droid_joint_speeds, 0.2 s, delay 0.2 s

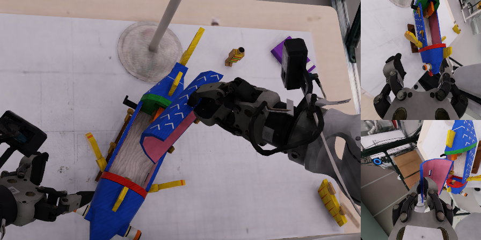R joints -61 -42 32 -132 66 37 -31, 337 1 312, 53 63 -57, -48 -33 -81, 6. L joints 114 -43 -79 -107 33 -29 -26, 241 184 155, 34 -73 -59, -54 -66 52, 89. Camera 147 199 852, 26 -28 -92, -8 -96 27

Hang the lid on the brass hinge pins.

[0.26, -0.22, -0.40, 0.43, -0.63, -0.27, 0.63, 1.00, 0.00, 0.00, 0.00, 0.00, 0.00, 0.00, 0.00, 0.25]
